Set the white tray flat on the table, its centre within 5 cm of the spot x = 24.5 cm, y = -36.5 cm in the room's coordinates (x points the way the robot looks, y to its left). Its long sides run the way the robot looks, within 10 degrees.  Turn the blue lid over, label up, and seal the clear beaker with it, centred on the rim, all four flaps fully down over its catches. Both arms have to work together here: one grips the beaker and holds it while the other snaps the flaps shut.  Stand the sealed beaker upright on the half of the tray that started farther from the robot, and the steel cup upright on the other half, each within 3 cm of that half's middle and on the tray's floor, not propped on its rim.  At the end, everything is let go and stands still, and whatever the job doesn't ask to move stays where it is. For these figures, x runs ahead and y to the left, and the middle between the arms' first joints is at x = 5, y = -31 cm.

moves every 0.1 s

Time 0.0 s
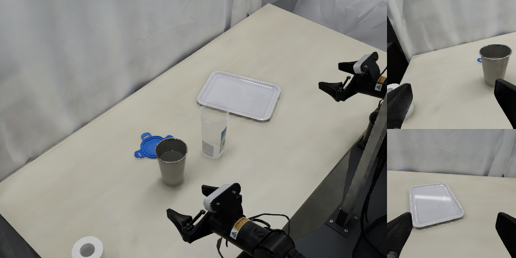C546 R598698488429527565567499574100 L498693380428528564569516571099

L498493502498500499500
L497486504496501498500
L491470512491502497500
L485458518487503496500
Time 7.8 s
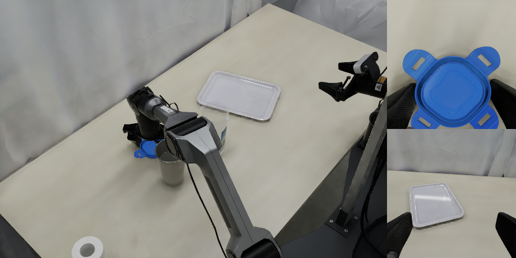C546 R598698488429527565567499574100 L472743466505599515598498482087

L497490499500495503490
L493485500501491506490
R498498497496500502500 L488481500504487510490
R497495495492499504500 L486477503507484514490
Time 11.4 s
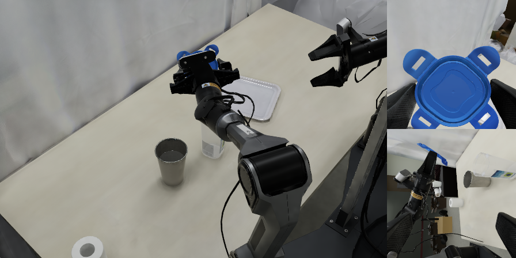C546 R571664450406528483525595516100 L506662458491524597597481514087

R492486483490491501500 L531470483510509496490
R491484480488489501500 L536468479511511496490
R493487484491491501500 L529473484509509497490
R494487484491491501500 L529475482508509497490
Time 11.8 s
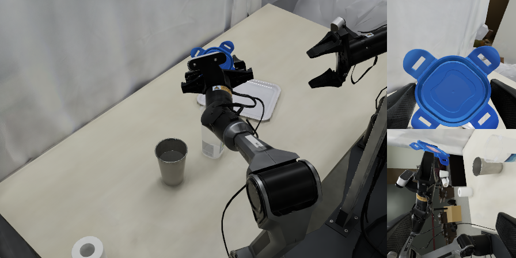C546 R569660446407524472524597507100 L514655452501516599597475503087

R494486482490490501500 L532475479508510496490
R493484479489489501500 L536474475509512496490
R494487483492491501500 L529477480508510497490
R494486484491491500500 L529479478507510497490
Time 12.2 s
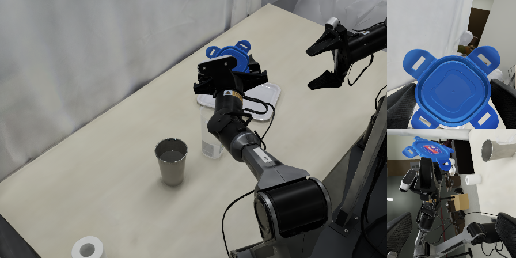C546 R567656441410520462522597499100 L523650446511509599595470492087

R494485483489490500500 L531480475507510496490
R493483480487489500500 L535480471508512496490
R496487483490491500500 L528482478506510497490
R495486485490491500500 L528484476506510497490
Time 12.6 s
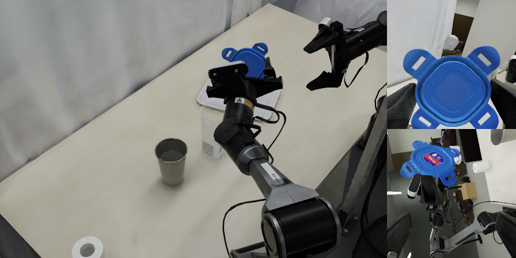C546 R565652437413516452523597489100 L532646438522502598592466480087

R494485484490490500500 L530485472506511497490
R493484482488489500500 L532485469506512497490
R495486485490491500500 L527487475505510498490
R496487488491492500500 L523489478504509498490
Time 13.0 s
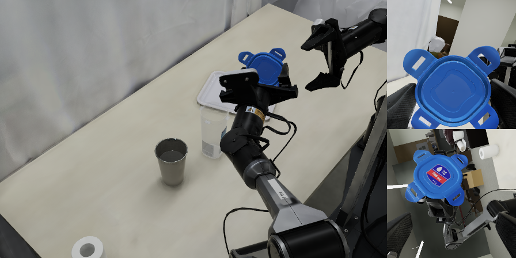C546 R563648433418510444525595481100 L540644430532496595587463468087

R497488489493493499500 L520491479503508498490
R497489489493493499500 L519491480503507499490
R497491490494494500500 L517492483503506499490
R498492492495494500500 L514492486503505499490
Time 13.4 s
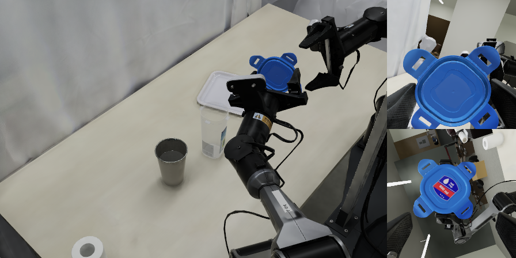C546 R561646430421508439527593476100 L545643425539494592584461462087

R498493493496495500500 L511493488503504499490
R499493493496495501500 L510493489503504500490
R499493493496496501500 L509493489502504500490
R499493494496496501500 L509493489502504500490
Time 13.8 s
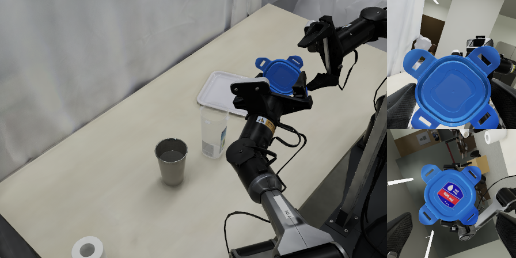C546 R561645429422505437528592473100 L547642423542492590582461458087

R499494494497496500500 L509493490502503500490
R500494495498496501500 L506494492
R501495495498497501500 L504495494
R501496496499497501500 L502495496
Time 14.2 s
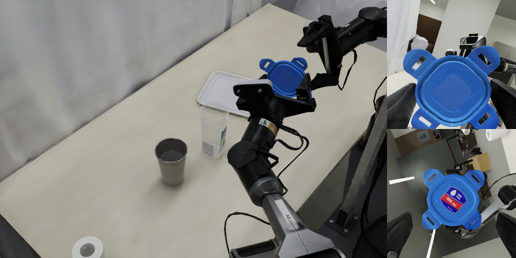C546 R560644429423504436529591472100 L549642421544491589581461456087

R501497497 L502495497
R501497497 L501495497
R501497497 L501495497
R500497498 L500496498
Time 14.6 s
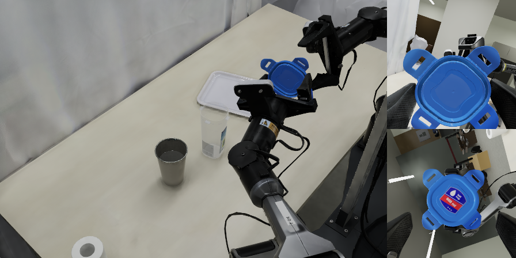C546 R560644428424504435529591472100 L549642420544491589581461456087

R500498499 L500497499
L500498500
hold
L500498501
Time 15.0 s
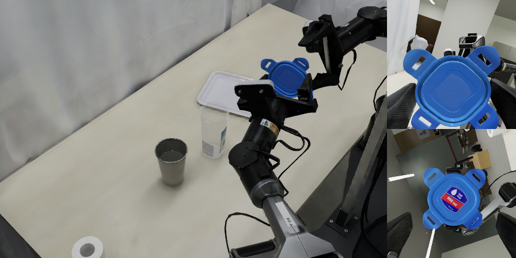C546 R561643428425504434529592472100 L549642420544491589581461456087

L500498500
hold
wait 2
R495500496
R491500492499500499500
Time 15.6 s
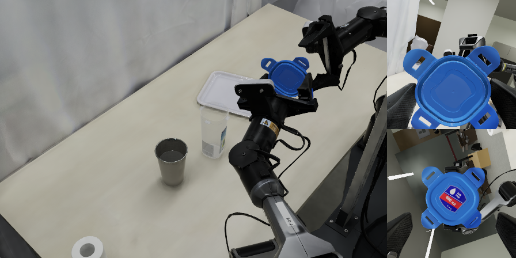C546 R561643426426503433529591472100 L549641420544491589581461456087

R480501486
R470502483499503498500
R469503483500503499500
R472503485500503499500
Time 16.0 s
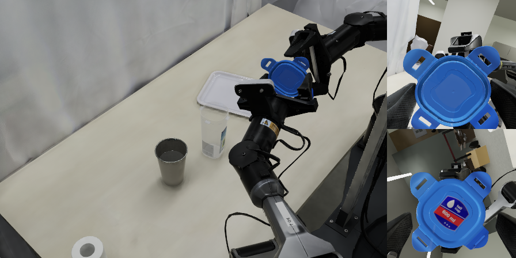C546 R552645420426505432532590471100 L549641420544491589581461456087

R481502491500503500500
R489500494
R493500499
R496500501
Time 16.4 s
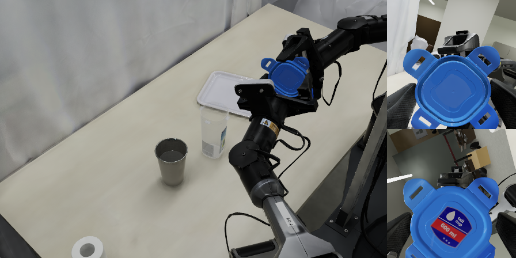C546 R548645418426505433532590471100 L549641420544491589581461456087

R497500502501502500460
R498500502501502500460
R499502501501501499460
R499502501501501499460
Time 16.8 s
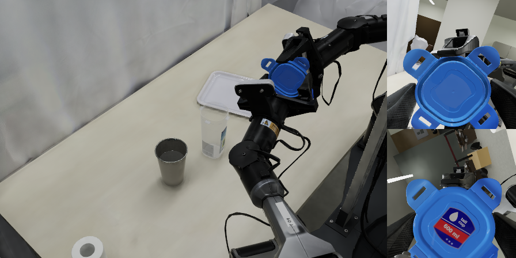C546 R548644418426504433532590470088 L549641420544491589581461456087

R499502501501501499460
R499502501 L499499501500500500514
L500500501500500500513
L500500501500500500510
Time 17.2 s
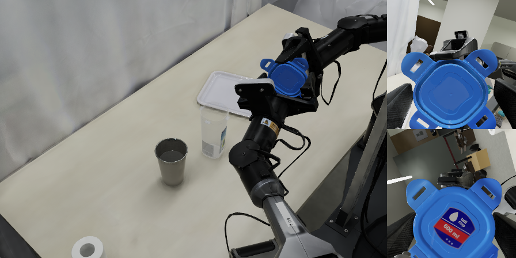C546 R547645418425505434532590471088 L549641420544490589581461456098

L500502500
L500502500
hold
R501499500 L497502496
R501500500501499501490 L495503491
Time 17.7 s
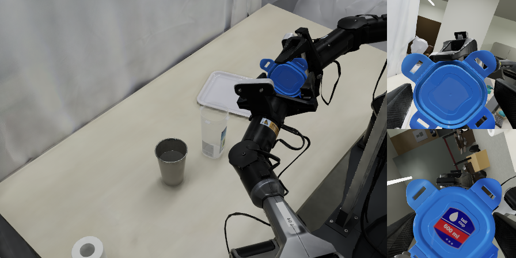C546 R547645418425506435532590471088 L548640420544490589581462456098

R500502503505498502490 L492508486501499497500
R499504505510497503490 L492514482501499495500
R497509509516496504490 L490523487501496490500
R496512512520496504490 L488527493501494485500
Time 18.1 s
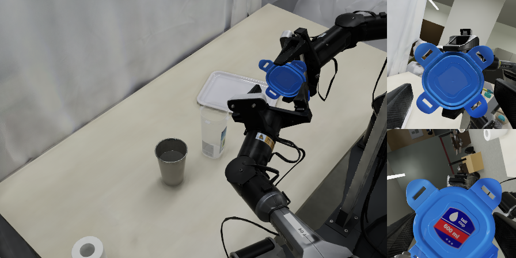C546 R547647420427511433531593482088 L545646415539486591579455459098

R496515514522495504490 L484532500499490484500
R496517514523495503490 L482535504498488485500
R497513511517496502490 L485527505498490490500
R497514511516496501490 L484532508494490492500
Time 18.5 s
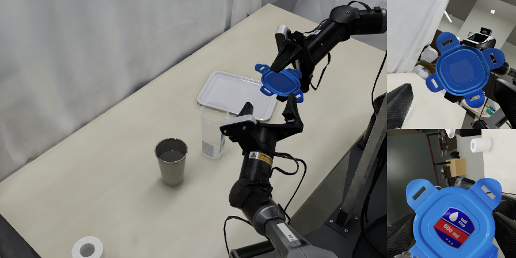C546 R546653424430525433530595504088 L540655416527482595575443468098

R497515513516496500490 L483536509492490493500
R497514512515496500490 L485536508491490494500
R497516513516496500490 L484539509489490496500
R497518515517495500490 L484541510488489497500
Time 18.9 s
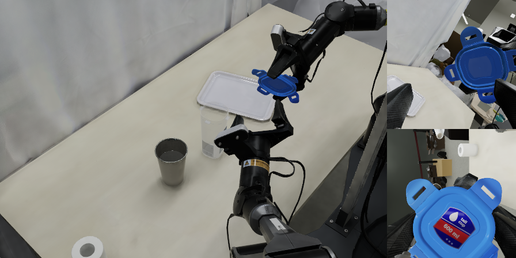C546 R545659427433537435531593521088 L535666419515490598573435482098

R497517515516496499490 L486538509488490498500
R497518516517496499490 L487540510487490500500
R497519517518495498490 L486541511486490501500
R497517516515496499490 L489537509488491502500
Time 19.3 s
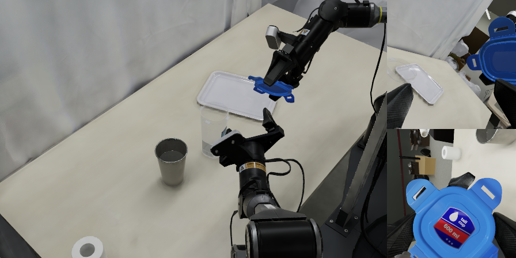C546 R544665432438550439532587539088 L530679423504505600573432500098

R497518517516495498490 L489537510488491503500
R497520519518494497490 L489538511487491505500
R497516517515495498490 L491530509489493505500
R497518519516495498490 L492529511489493507500
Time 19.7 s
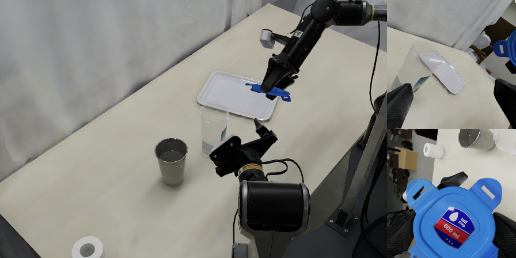C546 R544672436444562445532577555088 L527691426495521598575436518098

R496520520518494497490 L492531514488492509500
R496515517515495498490 L494524512491493508500
R496516518516494498490 L494526512491493510500
R495519520518493497490 L494530514489492511500
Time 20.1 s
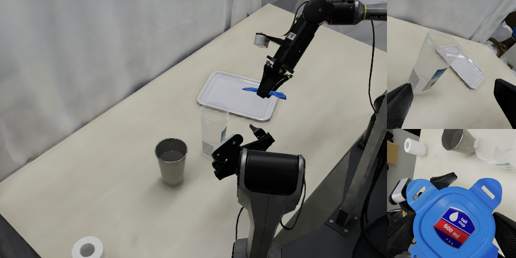C546 R543679442450573453532565569088 L526701431485533593578447532098

R496514515514495498490 L496521511492495509500
R495515515515494498490 L496523510492494511500
R494516516517492498490 L498528512490494513500
R491518519520490497490 L499535513488493517500
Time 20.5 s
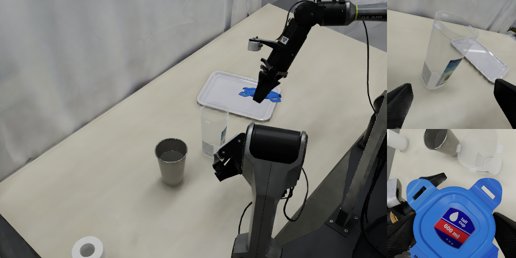C546 R542685448457582464529551581088 L525711435474542587581461543098

R490520520522489497490 L498536512488492518500
R488519518522488497490 L499536510488493519500
R487517517522488498490 L500536508488493519500
R485515514521487499490 L497532511491494517500
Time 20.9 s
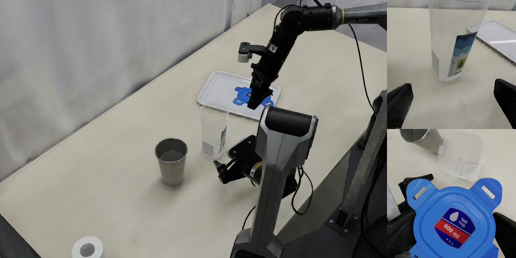C546 R539693453465591479519529594088 L526724439458548577583485554098

R485512512519488499490 L494527513494496515500
R487508508515491500490 L493517511497497511500
R489505506512493501490 L491510512499499507500
R490502504509494502490 L489505512500499505500
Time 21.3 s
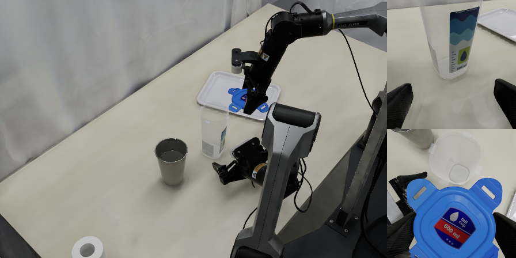C546 R536697455469595489510514598088 L525731443451547573582496557098

R490501503507495502490 L489503512501500504500
R490500503506495503490 L491502512501501503500
R491499503506496503490 L494501511502501503500
R491499502505496503490 L495501510501502503500
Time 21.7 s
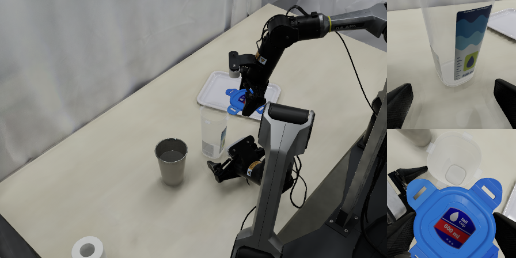C546 R535698456470595493506509599088 L522733446449546573581497559098

R490498502505497503490 L495501509501502503500
R490498502504497503490 L495501509501502503500
R491498502504497503490 L495501508501501503500
R493498502503498503490 L497499506
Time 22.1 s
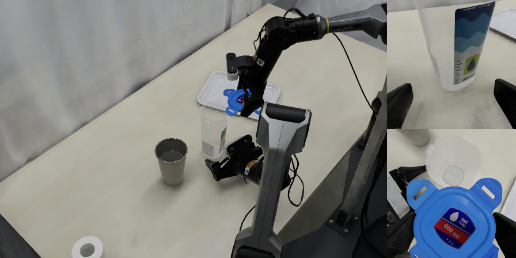C546 R534699457471596496503505600088 L521734448449545573581498559098

R493497501502498503490 L498498503
R494496501502499504490 L499498502
R494496501501499504490 L499498502
R494497501501499503490 L499498502
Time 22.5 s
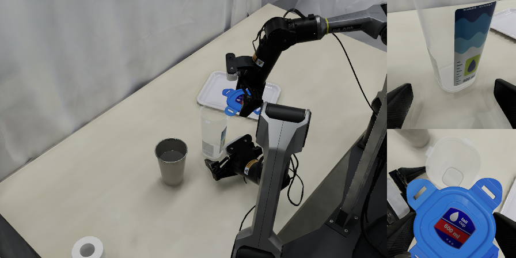C546 R533699457470595497502504600088 L521734448448545573581498558098

R496497501 L499498502
R498498501 L499498501
R498498500
hold
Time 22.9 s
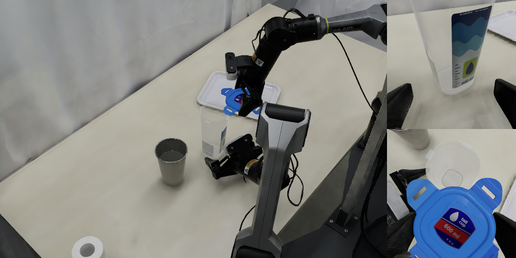C546 R532698457469595497502504600088 L521733449449543574582498557098

hold
hold
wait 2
L498503503
L496505507
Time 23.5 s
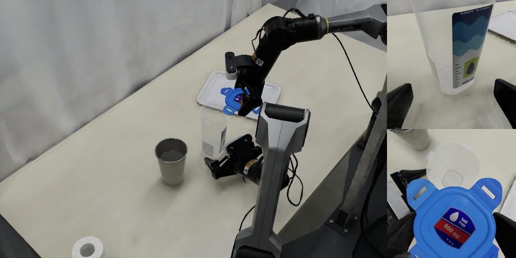C546 R532698457468595497502504600088 L520734449449544574582499557098

L492506514
L491506518
L492506518
L496505512
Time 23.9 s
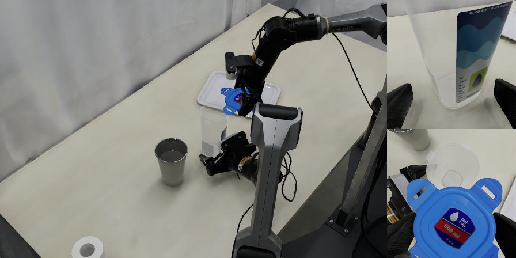C546 R532698457468595497502504600088 L517735454448543574581499558098

L497504510
L497504509
L497504510
L497504509
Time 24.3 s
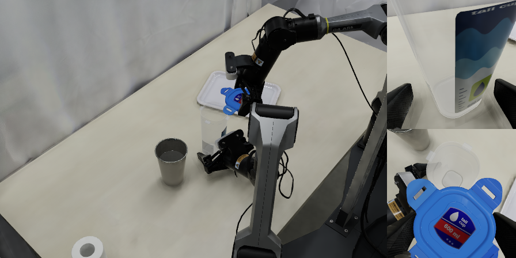C546 R532698457468595497502504600088 L515736457448543574582499558098

L497503508
L498502507
L499502506
L500502505
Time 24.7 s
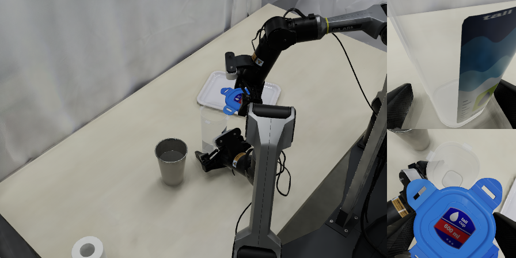C546 R532698457468595497502504600088 L514737458448543574582499558098

L501502503
L502501502499500498460
L502501502500500498460
L502501502500501498460
